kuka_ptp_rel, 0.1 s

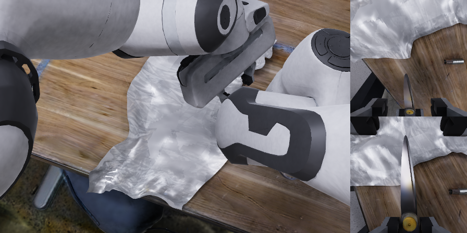R joints 15 5 9 -143 11 155 -6, 449 -47 176, 8 14 -99, 91 -41 2, 21. L joints -6 10 -13 -127 -30 130 -17, 483 29 216, -18 -39 -91, 91 -42 0, 45. Camera 51 -12 889, 44 16 -88, 34 -94 0

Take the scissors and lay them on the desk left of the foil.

R: PTP_REL {A1 -0.05, A2 -0.03, A3 0.03, A4 -0.01, A5 0.21, A6 0.01, A7 -0.33}
R: GRIP(0.0)
L: GRIP(44.9)
